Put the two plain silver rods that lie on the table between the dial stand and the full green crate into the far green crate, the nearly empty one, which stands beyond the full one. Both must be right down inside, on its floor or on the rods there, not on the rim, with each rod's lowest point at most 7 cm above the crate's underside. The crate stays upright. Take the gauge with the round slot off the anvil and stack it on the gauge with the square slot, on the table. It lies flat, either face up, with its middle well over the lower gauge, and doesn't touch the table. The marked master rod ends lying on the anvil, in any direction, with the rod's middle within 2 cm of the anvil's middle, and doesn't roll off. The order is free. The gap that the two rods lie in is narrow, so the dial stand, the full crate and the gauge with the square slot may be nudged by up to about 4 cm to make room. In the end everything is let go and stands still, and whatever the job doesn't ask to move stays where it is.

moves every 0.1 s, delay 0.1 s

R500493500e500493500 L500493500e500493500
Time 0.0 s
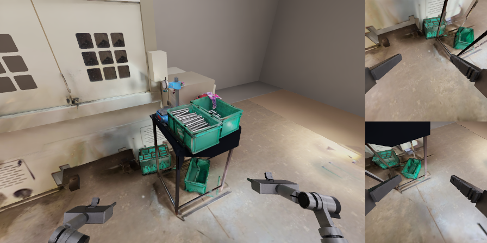C532 R601673383499565576600504498092e605636255 L406693365499568573600501500092e403638237 E500532

R499487499e499486499 L499483502e500486501
R499484500e499483499 L499480502e500482501
R499483500e500482500 L499481501e499482500
R499483499e500482499 L499480501e499482500
R499483499e499483499 L499480501e500482501
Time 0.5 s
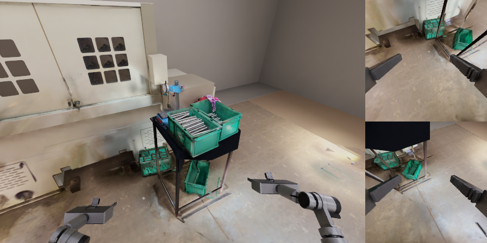C532 R598670383498565576600504500092e604634255 L404691363498569573600501501092e401637235 E500532

R499483500e499483500 L498481501e500483501
R499489500e500489500 L498487502e500488501
R499497500e500495499 L499494502e500495501
Re499498499 L499498501e499498500
Re499498499 L499497501e499498500
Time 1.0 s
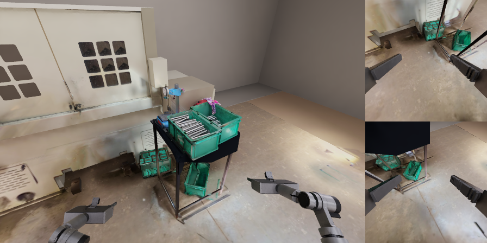C532 R596674385498565576600504500092e602638256 L402694365499569573600501501092e399641237 E500532

Re499498499 L499497501e500498500
Re499498499 L499498501e500498500
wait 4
L496500499e499499500
L486504496498498501500e497499500
L473508491495497501500e495499501
L462510486493496501500e493498501
L454512481491495500500e491498501
L449512476490495500500e489497501
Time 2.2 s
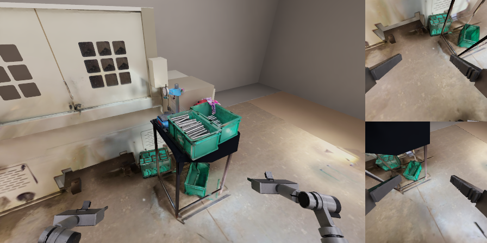C532 R596674385498565576600504500092e602638256 L385699358494576565600503507092e396640237 E500532

L447509472490495499500e488497501
L448505469490496497500e487496501
L451499468491498495500e486496501
L457493468493499494500e485495501
L464486470495501493500e485495501
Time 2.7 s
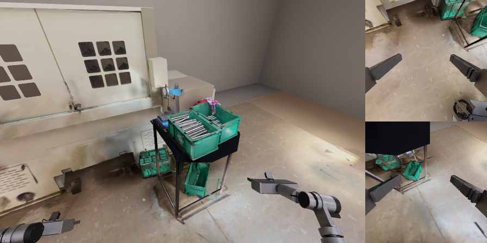C532 R596674385498565576600504500092e602638256 L357700339497587549599497511092e388638237 E500532

L471479474498503492500e486495502
L477471478502505491500e486495502
L482464482505507491500e486494501
L487457486509509493500e487494502
L492451489512511495500e488495501
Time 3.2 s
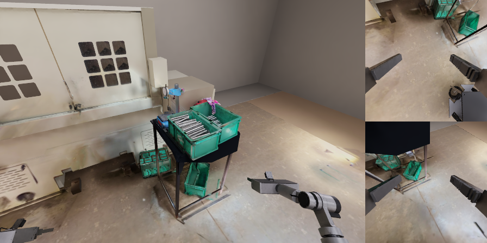C532 R596674385498565576600504500092e602638256 L346684329515583554599483499092e382636238 E500532

L495447491513512496500e488494502
L497446491515513499500e489494503
L499446491516513501500e491495502
L500449491516512502500e491495502
L501454491515511504500e493496502
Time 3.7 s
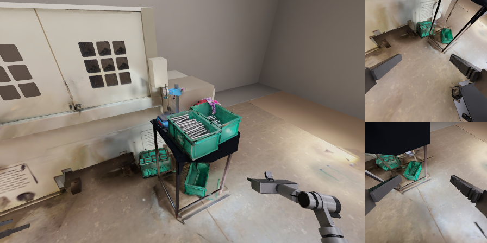C532 R596674385498565576600504500092e602638256 L345653324532563571594488468092e376634239 E500532

L502460490513509504500e494497502
L503468491511508504500e495497501
L502477494508506503500e496498501
L501487496504503502500e498498501
L501495499e500499500
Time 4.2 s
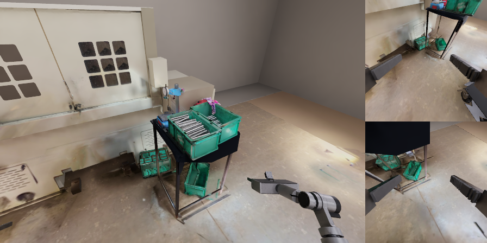C532 R596674385498565576600504500092e602638256 L346641320537554576590499457092e374632239 E500532

hold
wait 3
B505501496
B510501491
B515501488
B518501486
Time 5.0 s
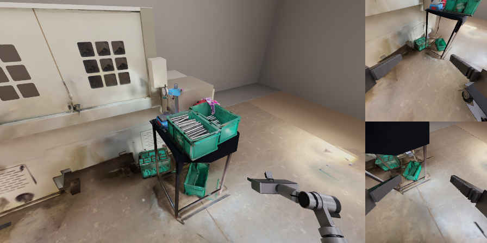C532 R597674385498565576600504499092e602638257 L347640323537554576590499456092e374632241 E500532

B518502485
B518502485
B518502485
B518502484
B518501484
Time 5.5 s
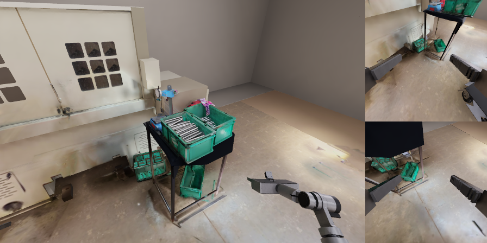C532 R597675384498565576600504499092e603639256 L347641321537554576590499457092e375633239 E500532

B518501484
B518501484
B518502485
B518502485
B519501485
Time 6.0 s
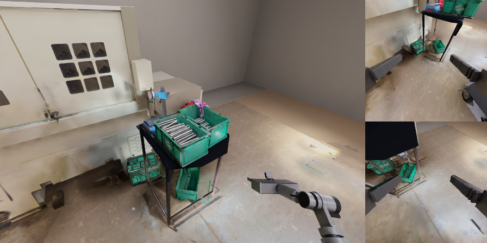C532 R597673389499565576600504498092e601637260 L346640328538554576590499456092e373632246 E500532

B519501485
B519501484
B518501484
B518501484
B518501484
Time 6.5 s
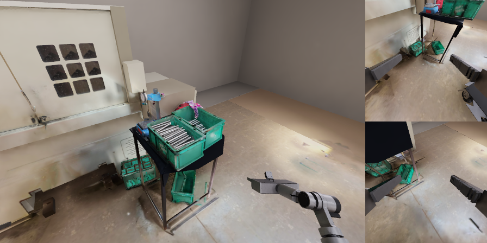C532 R598668384498565576600504499092e602632255 L347634322538554576590499456092e374626241 E500532

B518501485
B518501485
B518501485
B518501484
B519500484
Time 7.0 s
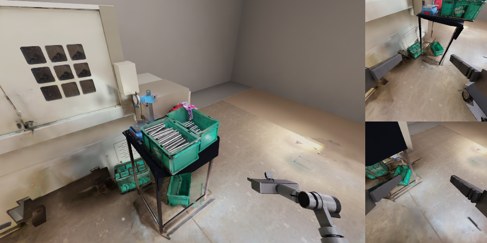C532 R599676388498565576600504499092e604640259 L349642324537554576590499457092e376634243 E500532

B519500484
B519500484
B519501485
B518501485
B518501485
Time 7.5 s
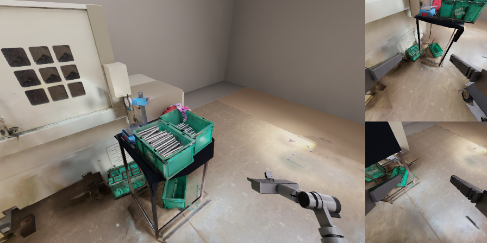C532 R597674386498565576600504500092e603638257 L348641322537554576590499457092e375633241 E500532

B518501484
B518501484
B518501484
B518501484
B519500485
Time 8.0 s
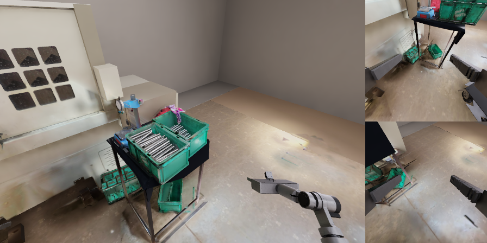C532 R596670387498565576600504499092e600634259 L345636325537554576590499456092e372628244 E500532

B519500485
B519500485
B519501484
B518501484
B518501484
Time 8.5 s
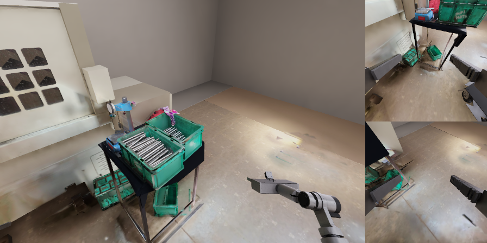C532 R599674387499565576600504499092e603638258 L348640325538554576590499456092e375632243 E500532

B518501484
B518501485
B518501485
B519501485
B519501485
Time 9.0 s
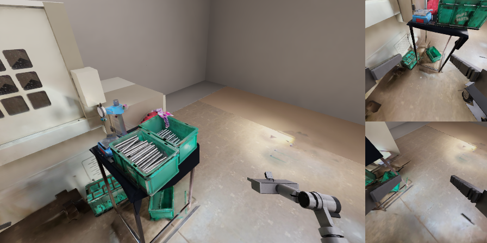C532 R596675384499565576600504498092e600639255 L346641323538554576590499456092e372633242 E500532

B519501484
B518501484
B518501484
B518501484
B518501485
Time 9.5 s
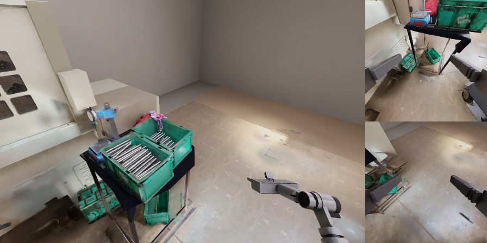C533 R598674384498565576600504499092e603638255 L347640322537554576590499456092e374632240 E500532

B519500485
B519500484
B519500484
B518501484
B518501484
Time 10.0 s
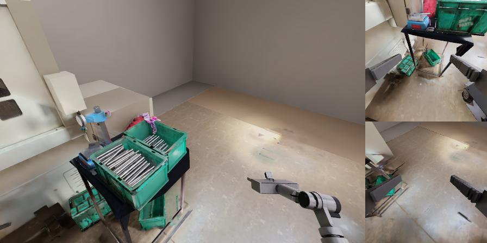C532 R595671381499565576600504498092e599635252 L344637320538554576590499456092e371629238 E500532

B518501485
B518501485
B519501484
B519501484
B519501485
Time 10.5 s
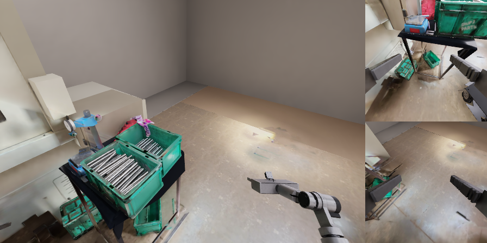C532 R598670388498565576600504499092e603634259 L348637325537554576590499457092e375629243 E500532

B519501485
B518501485
B518501484
B518501484
B518501484
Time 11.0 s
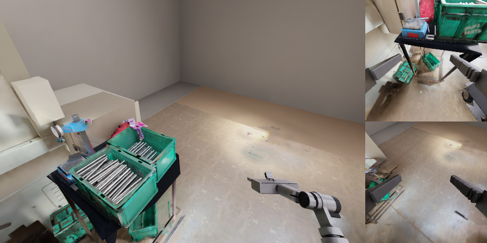C532 R601673386500565576600504497092e604637258 L350640329539554575589499455092e376632247 E500532

B519501484
B519501485
B519501485
B518501485
B518501485
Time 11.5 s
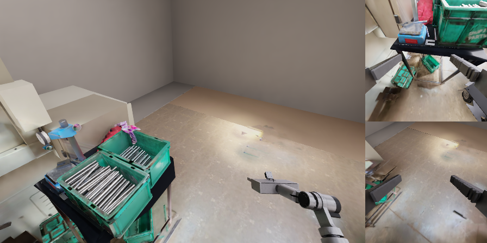C533 R597674385498565576600504499092e603638256 L347640322537554576590499457092e375632240 E500532

B518501484
B518501484
B519501484
B519501484
B514501489
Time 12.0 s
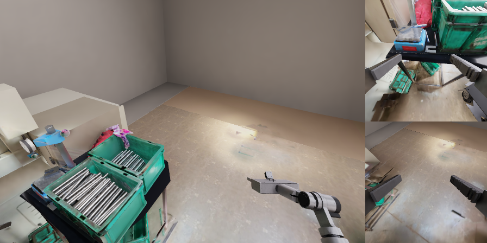C532 R600670390498565576600504499092e604634261 L349637328537554576590499456092e376629245 E500532

B508501494
hold
hold
hold
hold
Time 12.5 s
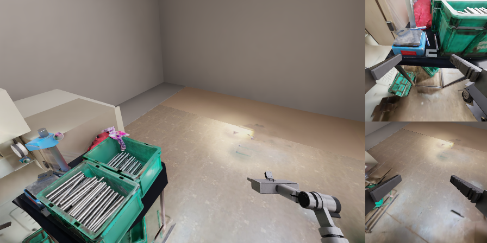C532 R597673384498565576600504500092e603637256 L347640320537554576590499457092e374632239 E506534

E665551
E665551
E618518
E548501
E509500
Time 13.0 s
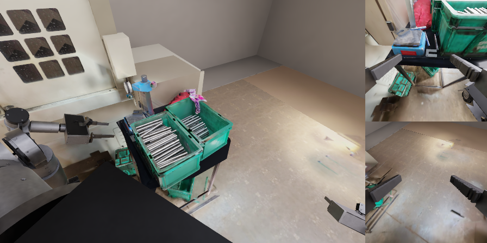C543 R657669310537565566585504448092e595633197 L410635384571554546555499416092e391627300 E531542

hold
hold
L507504503501499498460
L515508507503498496460
L521511509504498494460
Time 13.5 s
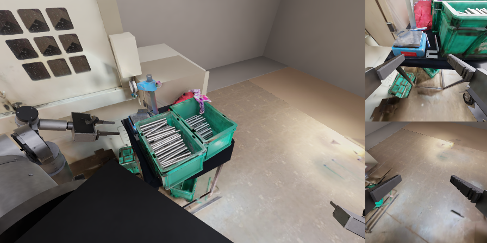C543 R659669305539565565584504445092e594633194 L417637388573550546554500416068e397629302 E533542

L525512510505498493460
L528506511504498494463
L529501512503498495476
L528503513503498496489
L527508513502499497500
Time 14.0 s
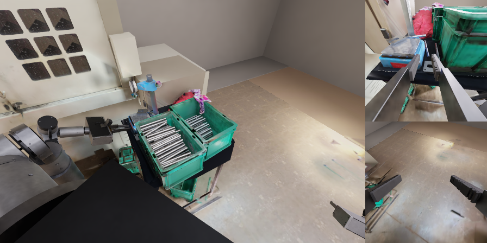C543 R659669305539565565584504445092e594633194 L432641395576539552557501418020e410632300 E533542

L526512512502499497500
L525515511
L522518510500499498500
L519519509
L514514507500499499500
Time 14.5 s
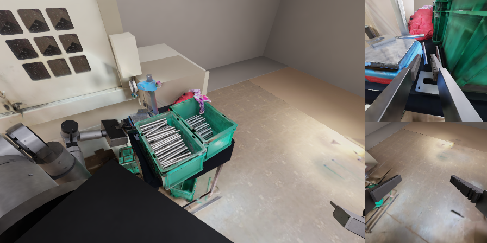C543 R659669305539565565584504445092e594633194 L444649401576535554558500419019e420633299 E533542

L511509505
L506505502
hold
hold
hold
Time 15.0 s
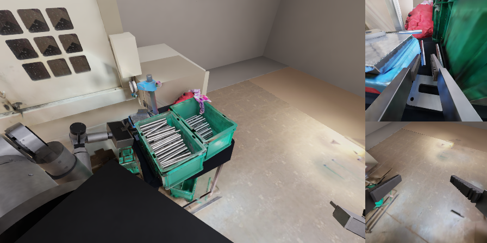C543 R659669305539565565584504445092e594633194 L447652402576534556559500419019e424633299 E533542

L504504504502497498500
L508508509503495496500
L507509507502496497500
L505509505501497498500
L503509503
L501508501
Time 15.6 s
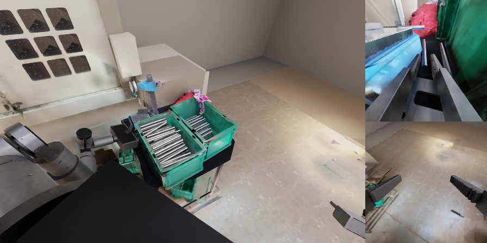C543 R659669305539565565584504445092e594633194 L450657405574530561563500423019e428633297 E533542

L500504500500500500492
L500500500500500500492
L500499500500500500490
L500500500500500500491
L500500500500500500493
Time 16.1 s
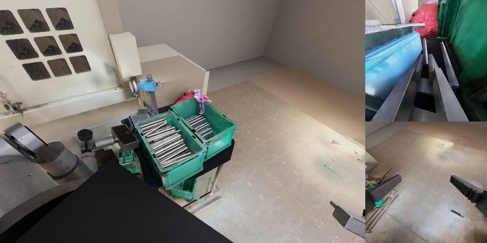C543 R659669305539565565584504445092e594633194 L450658406574529561564500423010e427633298 E533542

L500499500500500500495
L500500500500500500495
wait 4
L499491496500502500491
L498483493499504500491
L496469491499505501491
L495458490500506501491
L495451492500505501491
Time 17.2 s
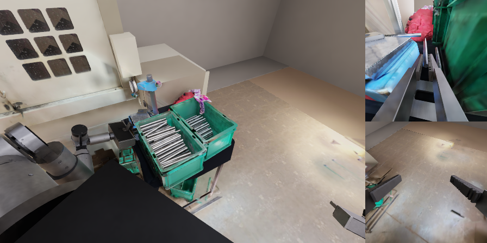C543 R659669305539565565584504445092e594633194 L449646401578531554557499418010e424633300 E533542

L496447494499505502491
L497450497500504502491
L497455499501503502491
L498463498
L499469498500502501491
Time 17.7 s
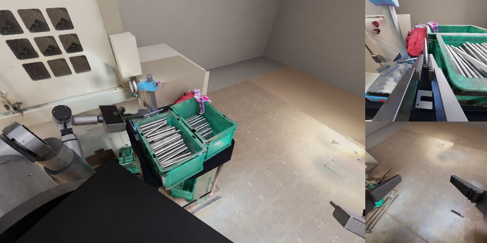C543 R659669305539565565584504445092e594633194 L447622399580534550553500415010e417630309 E533542

L499478499
L499484500
L500492500
L500497500
hold
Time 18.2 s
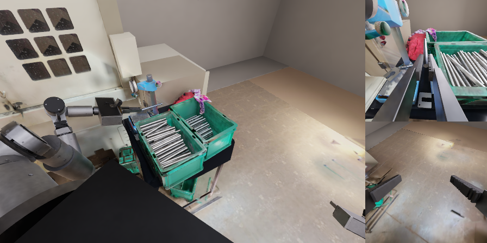C543 R659669305539565565584504445092e594633194 L447615399580535548551500414010e416629314 E533542

hold
L511497499497498501491
L522494498495495502491
L537491498492490504491
L549489498488487505491
L556490498486485507491
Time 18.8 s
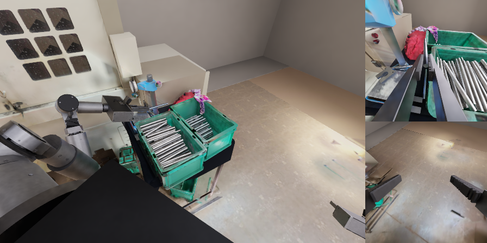C543 R659669305539565565584504445092e594633194 L462612398571546553563492423010e428627316 E533542

L558491499485483508491
L560493502485481509491
L559496504483480510491
L558499505482479511491
L557502507482478512491
